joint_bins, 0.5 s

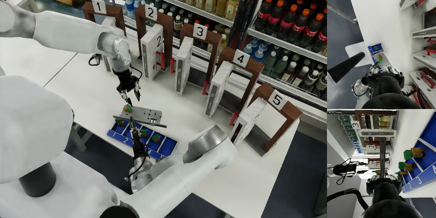R joints -158 -71 54 115 -153 38 -83, 403 55 136, 71 71 -2, -1 -1 -100, 20. L joints 108 70 -63 -96 107 -11 -51, 444 57 217, -8 -26 -96, 97 -26 -1, 37. Camera -13 -343 1179, 44 25 -86, 50 -87 0

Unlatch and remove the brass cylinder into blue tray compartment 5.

128 128 128 128 128 128 128 0 135 102 134 126 164 185 126 103
